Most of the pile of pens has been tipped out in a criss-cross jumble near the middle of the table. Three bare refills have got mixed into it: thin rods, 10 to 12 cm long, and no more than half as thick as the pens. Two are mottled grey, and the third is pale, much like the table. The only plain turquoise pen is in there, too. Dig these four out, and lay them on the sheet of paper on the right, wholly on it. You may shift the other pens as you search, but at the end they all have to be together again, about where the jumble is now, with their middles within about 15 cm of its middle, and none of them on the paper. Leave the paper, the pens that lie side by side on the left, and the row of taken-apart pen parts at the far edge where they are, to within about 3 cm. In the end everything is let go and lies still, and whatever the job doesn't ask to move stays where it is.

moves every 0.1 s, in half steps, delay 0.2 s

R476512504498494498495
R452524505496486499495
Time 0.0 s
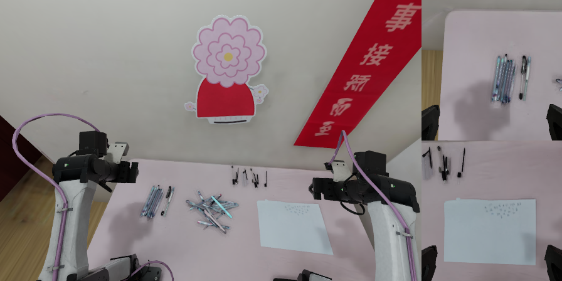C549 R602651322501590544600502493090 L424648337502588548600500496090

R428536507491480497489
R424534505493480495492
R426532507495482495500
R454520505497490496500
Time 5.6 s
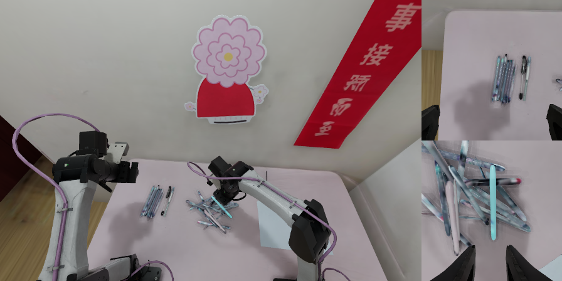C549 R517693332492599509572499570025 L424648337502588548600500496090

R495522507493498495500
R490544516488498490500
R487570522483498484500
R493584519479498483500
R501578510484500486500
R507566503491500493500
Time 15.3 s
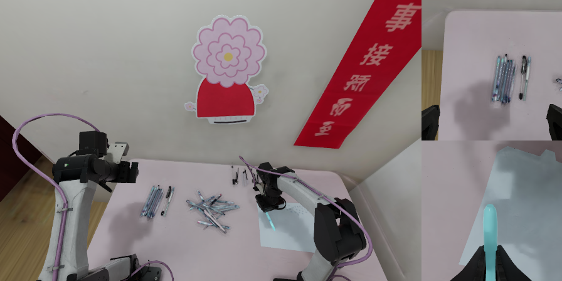C549 R569707324501599486598502522007 L424648337502588548600500496090

R579482486504526499500
R566482492506520499500
R565484490506520499500
R571486489504520497500
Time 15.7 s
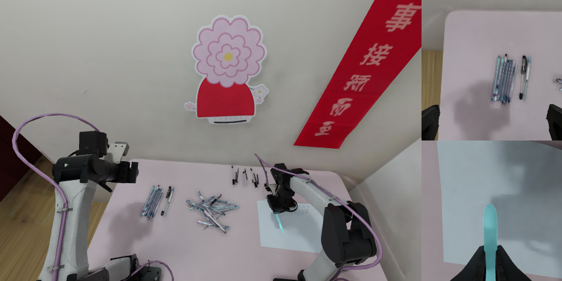C549 R581708322499599485600502507007 L424648337502588548600500496090

R583488486504524497500
R566486492506520497500
R555502490506512497500
R545516493505506495500
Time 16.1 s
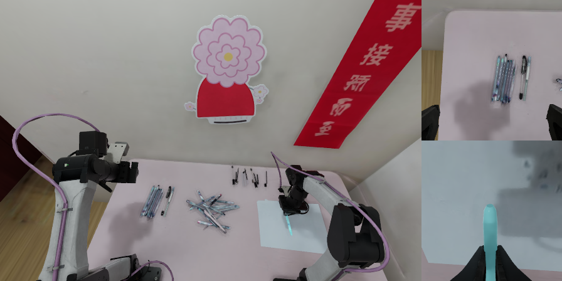C549 R591709320497598483600502494007 L424648337502588548600500496090

R548524495505504495500
R538514500507504495500
R529518506505500495500
R519524505503498495500
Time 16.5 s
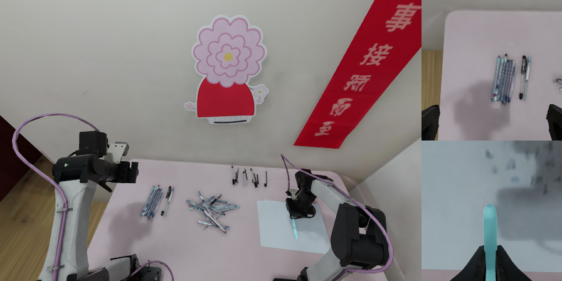C549 R597712318496599484599502490007 L424648337502588548600500496090

R516528502
R516526500
R516518502503498495500
R515516504505498495500
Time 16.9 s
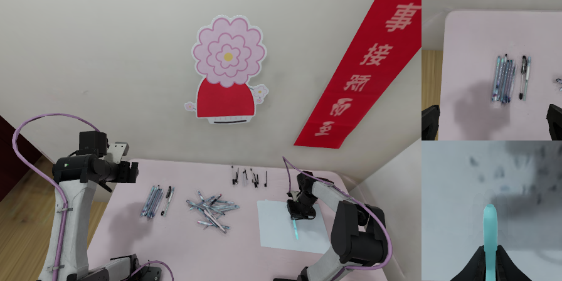C549 R598717318496599484600502491007 L424648337502588548600500496090

R513514504503498495500
R510516502
R510516502
R510510500
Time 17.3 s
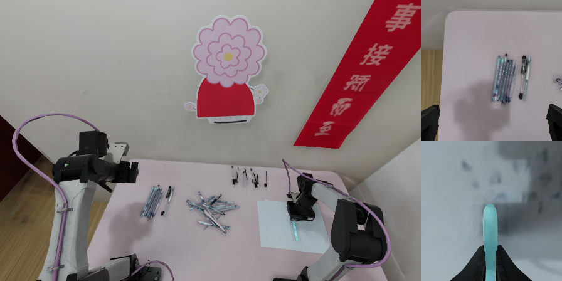C549 R598720318496599485600502491007 L424648337502588548600500496090

R510504500
R510498500
R510498499
R510498499
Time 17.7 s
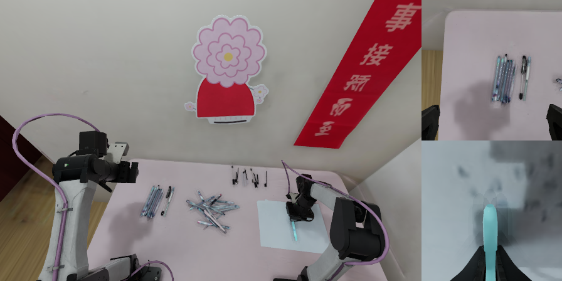C549 R599721319497599485600502491007 L424648337502588548600500496090

R510498499
R510496499
R510496497
R510496497
R510496497
R510496499
R510496497
R508496499
R506496499
R506496499
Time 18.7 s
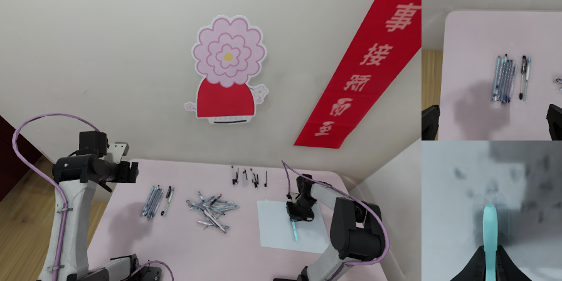C549 R599721319497599485600502491007 L424648337502588548600500496090

R506496499
R506496499
R504496499
R504496499
R502496500
hold
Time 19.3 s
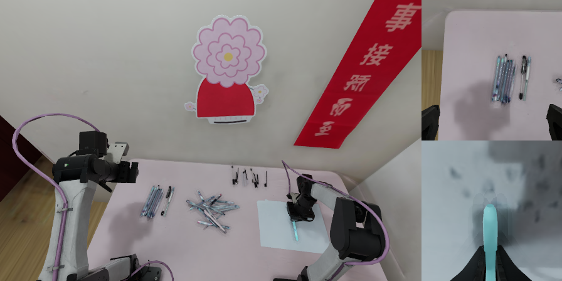C549 R600721319498599485600501491007 L424648337502588548600500496090

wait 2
R500496500502500500514
R500496500502500500510
R500490500502500500510
R500482500
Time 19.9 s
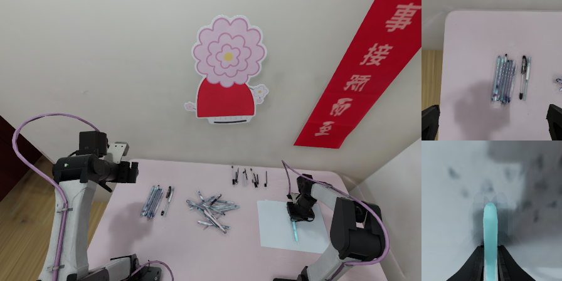C549 R600721318498599485600501491018 L424648337502588548600500496090

R500464500
R500444502
R484418504502498502500
R471398510503494504500
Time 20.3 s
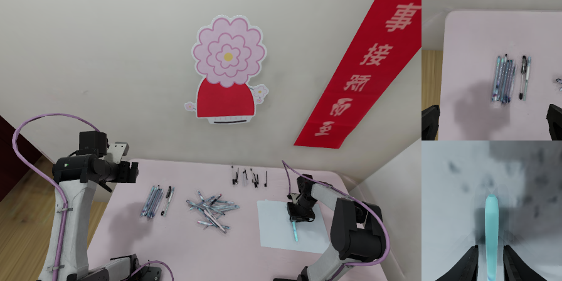C549 R600719317498599484600501491020 L424648337502588548600500496090

R442418507501486508500
R417444500500480512500
R400470493496478517500
R396480497497480519500
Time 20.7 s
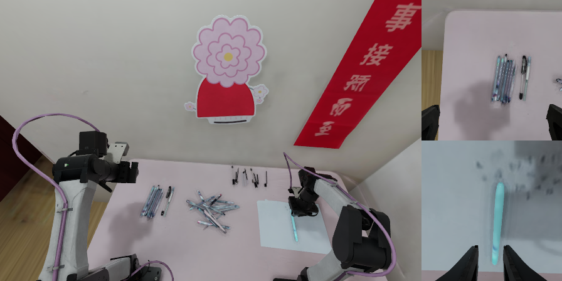C549 R595708320499599486600501499020 L424648337502588548600500496090

R398480505501482520500
R397478512503482520500
R425482511503490518500
R425484509500490516500
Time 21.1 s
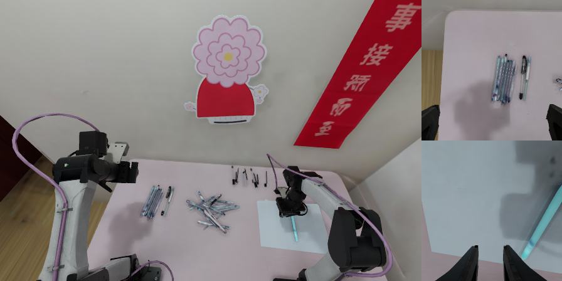C549 R578706319493598484599509515020 L424648337502588548600500496090

R418486508499488518500
R402486511499482518500
R420490508498486516500
R422492506498488516500
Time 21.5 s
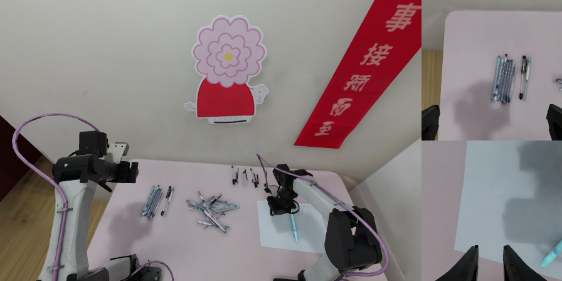C549 R567705321489598484596515524020 L424648337502588548600500496090

R418492504496488517500
R402492511497484519500
R418492506498486516500
R420494504496486517500
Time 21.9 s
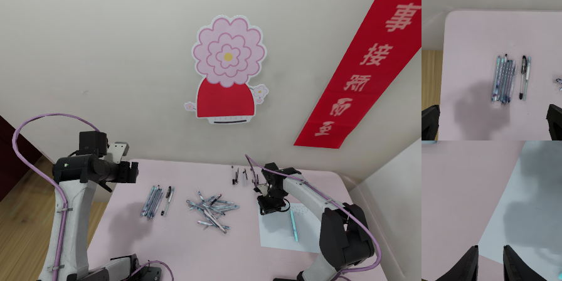C549 R558704321486598483593519532020 L424648337502588548600500496090

R418492504496486517500
R401492511499482518500
R420494504496486517500
R419496502496486517500
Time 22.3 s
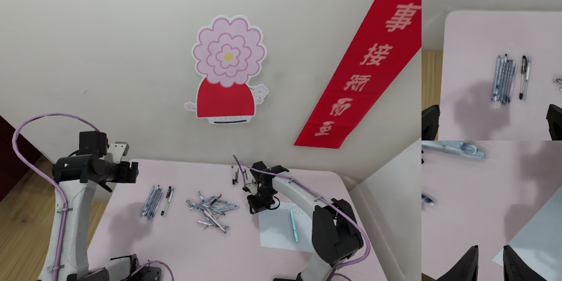C549 R547704322482597481588524541020 L424648337502588548600500496090

R414500505496486517500
R398502509497482519500
R415500503496486517500
R419502502496488517500
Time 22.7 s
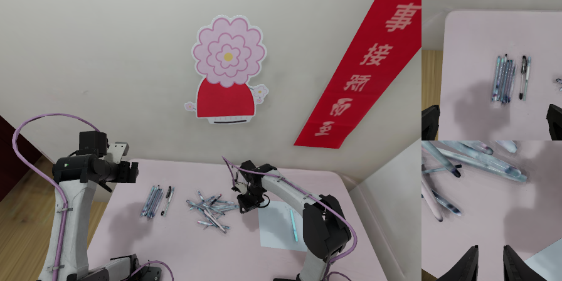C549 R536705323479596479583529548020 L424648337502588548600500496090

R426504505498488516500
R421506510498488516500
R422506504498486514500
R436504502498490514500
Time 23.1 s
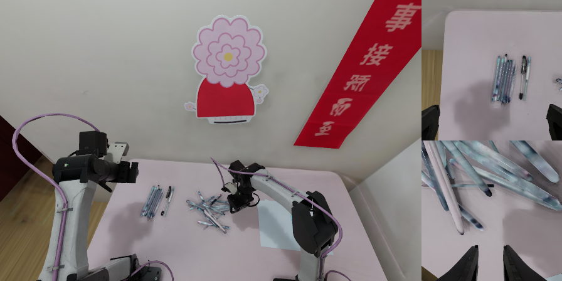C549 R526706324477594477578532553020 L424648337502588548600500496090

R446502504500492512500
R452500505500494512500
R452500505500494512500
R454502503500492512500
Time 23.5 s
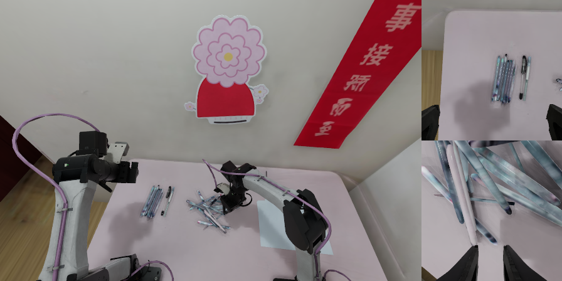C549 R520707324476594475575534556020 L424648337502588548600500496090

R456502503500492512500
R458502502500494510500
R458502502500494510500
R462500502498494510500
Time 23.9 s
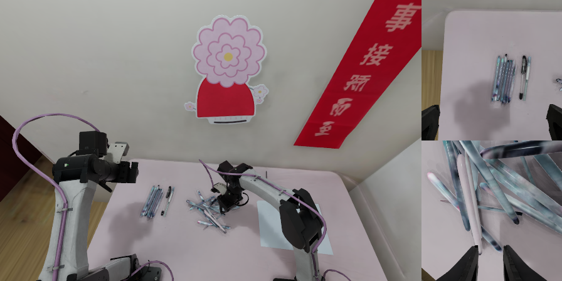C549 R517708324475593475573535558020 L424648337502588548600500496090

R468500503498496510500
R472500500498498510500
R476498500497498509500
R478498499499498508500
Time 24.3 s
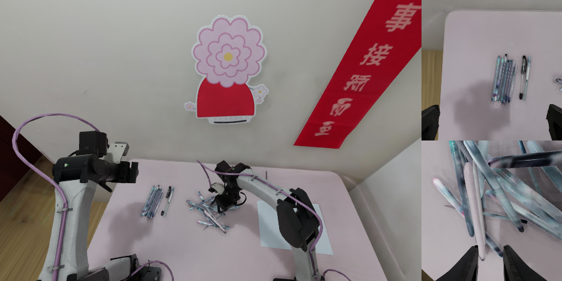C549 R515708324474593475572536559020 L424648337502588548600500496090

R478498499499498508500
R478500499499498508500
R478498499499498508500
R478498499499498508500
R478498499497498507500
R478498499497498507500
R478498499497498507500
R479500497497498507500
R481500495497498507500
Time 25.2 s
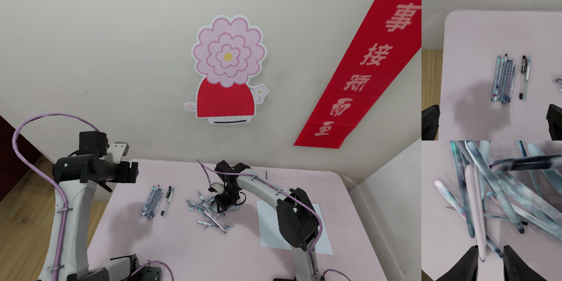C549 R515708325474593475572536559020 L424648337502588548600500496090

R483500494497498507500
R485500496499498506500
R485500496
R485500496
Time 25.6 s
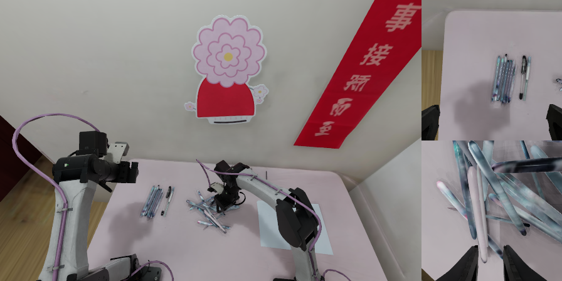C549 R514708325473593474571537559020 L424648337502588548600500496090

R485500496
R486500498
R488500498
R488500498
R490500500
R492500499
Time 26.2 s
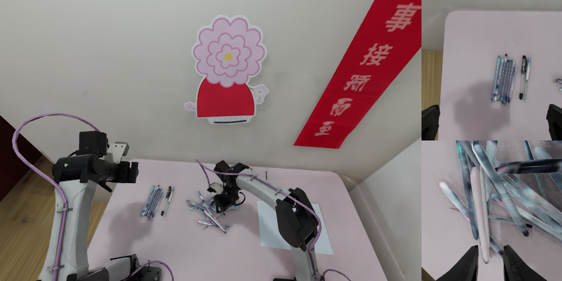C549 R513708324472593474571538560020 L424648337502588548600500496090

R492500499
R492500499
R492502499
R492500499
R492502499
R494502499
R494502499
R494502499
R494502499
R496502499
R496502499
R496502499
hold
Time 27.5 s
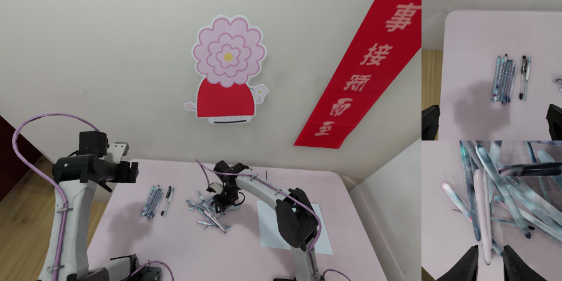C549 R512708324471592474570539560020 L424648337502588548600500496090

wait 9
R494516499500500500495
R486530498500500500495
R483538496
R487538492
R491532493
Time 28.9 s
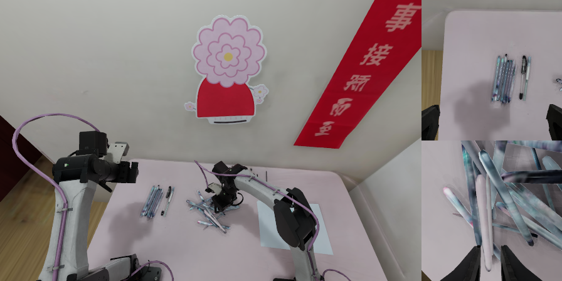C549 R510711324471592474569539561016 L424648337502588548600500496090

R493528495
R493526495
R495526493
R497522492
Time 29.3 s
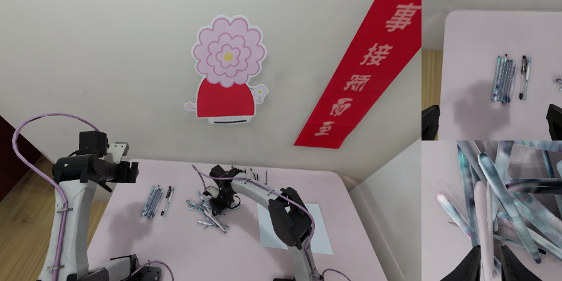C549 R509715323471592474569539561016 L424648337502588548600500496090

R497520494
R497518494
R499520494
R499520494
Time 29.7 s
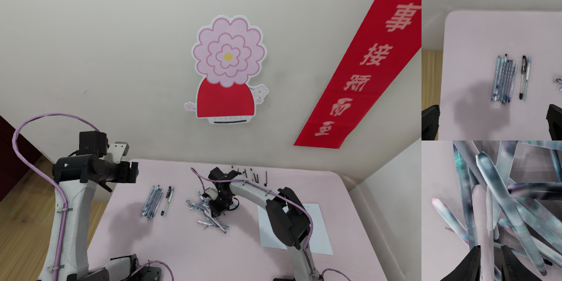C549 R508717323470592474569539561016 L424648337502588548600500496090

R501516494
R501510496
R503506495
R503506495
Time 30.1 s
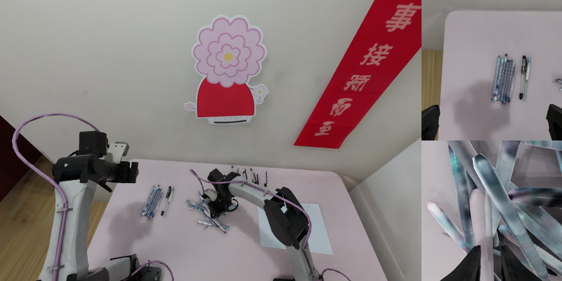C549 R507719322470592474569539561016 L424648337502588548600500496090

R505506495
R505506495
R505506495
R505506495
R505506495
R505506495
R505506495
R505506495
R503504495
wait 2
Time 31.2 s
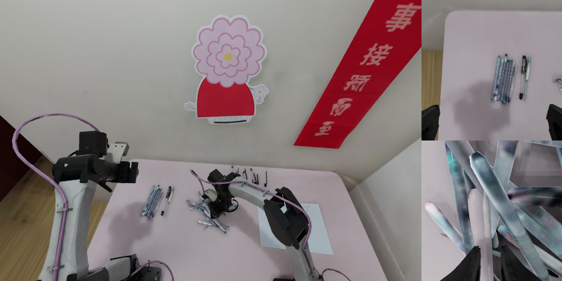C549 R507720322471592474569539560016 L424648337502588548600500496090

hold
R502500500500500498495
R502500500500500498495
R502500500500498498493
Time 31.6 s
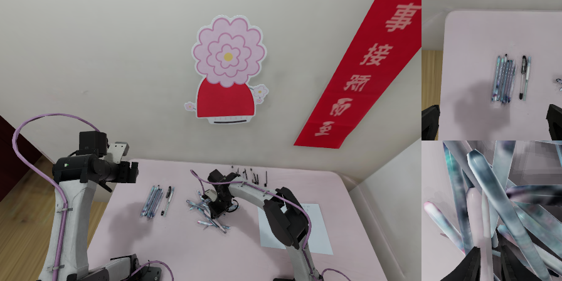C549 R507720322470592474570540560013 L424648337502588548600500496090

R504500501500500498494
R505502503501500496495
R507502505501500496495
R509502505
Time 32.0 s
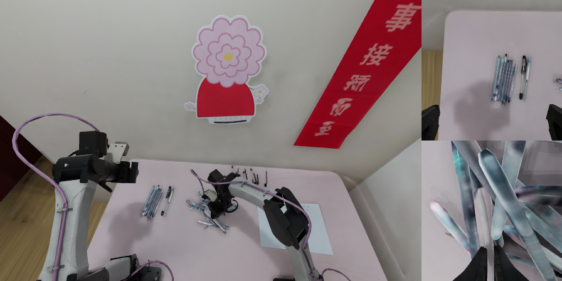C549 R507719321469591473569541559003 L424648337502588548600500496090

R507502505
R507502505
R507502505503500495505
R507500505
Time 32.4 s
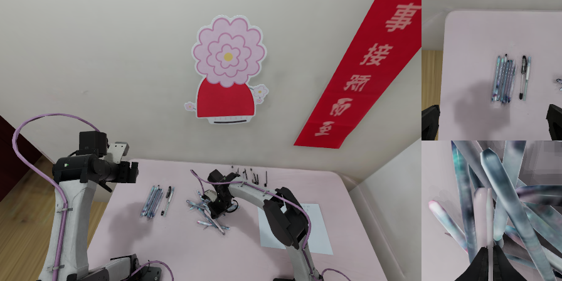C549 R507720321469591472569541559003 L424648337502588548600500496090

R507500505
R507500505
R507500505
R507500505
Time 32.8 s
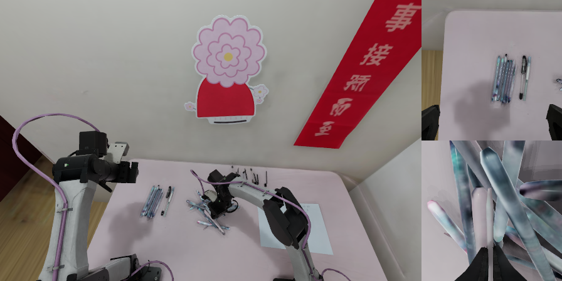C549 R507720321469591472569541559003 L424648337502588548600500496090

R507490505
R507480505
R509460503
R510440502
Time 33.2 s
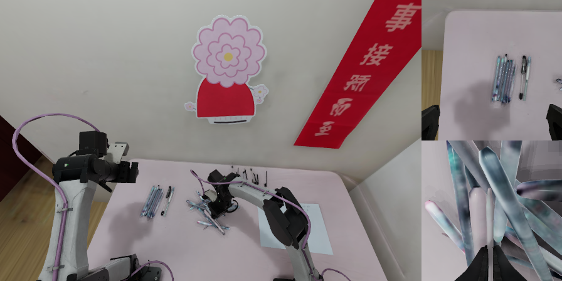C549 R508720321471592473570540559003 L424648337502588548600500496090

R515414506
R522390509507498503500
R546396507508508499500
R572414505509516495500
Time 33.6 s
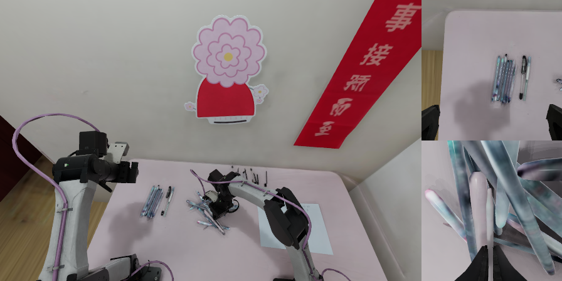C549 R509714320473592471571540559003 L424648337502588548600500496090

R581442502507520491500
R592468496504524485500
R592480496504526485500
R594482496506528485500
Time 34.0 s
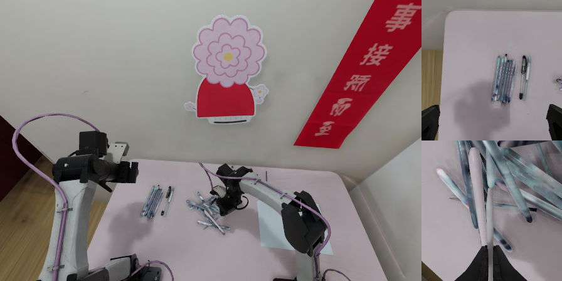C549 R519707320474593475577536553003 L424648337502588548600500496090

R595478502510528486500
R592476506512528488500
R592478506512528488500
R592482506512528486500
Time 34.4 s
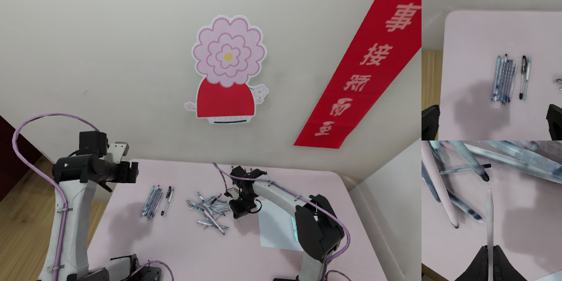C549 R536707317479595477587529540003 L424648337502588548600500496090

R594484506512528486500
R592486506512526484500
R594486506512526484500
R596486504512526484500
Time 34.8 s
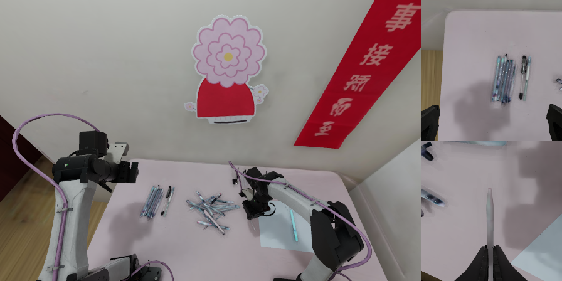C549 R549707316483597481593522528003 L424648337502588548600500496090

R597486502512526484500
R597486502512526484500
R597486502509526482500
R595488502509526482500
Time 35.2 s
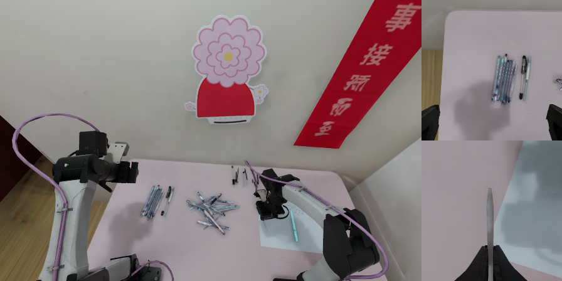C549 R564707315488598485598514514003 L424648337502588548600500496090

R597492500509526480500
R598496495509528480500
R589496497509526480500
R575514501510516484500
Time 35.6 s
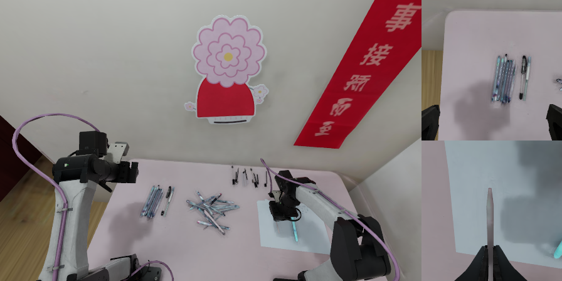C549 R578708314493599487600507499003 L424648337502588548600500496090

R559526505508508489500
R549532505509502493500
R536520511509498495500
R526522510507496495500
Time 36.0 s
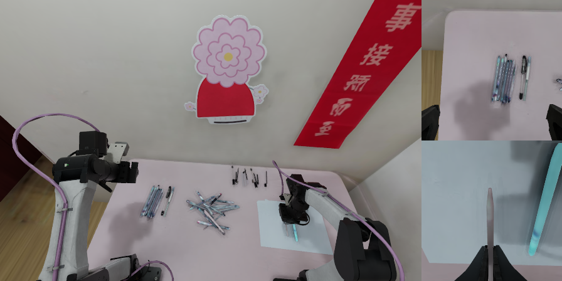C549 R588712313497599489599502490003 L424648337502588548600500496090

R520524511506496497500
R517526508
R517522506
R515514506504498497500
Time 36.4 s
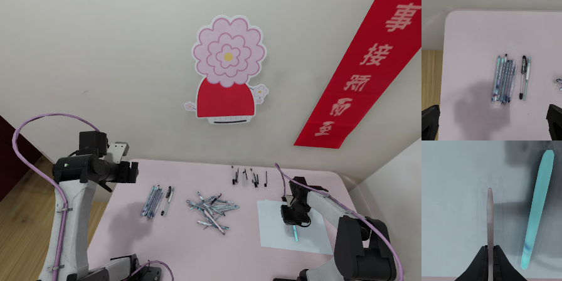C549 R590717313497599490600502490003 L424648337502588548600500496090

R513512506
R511514504
R510516502
R509516503
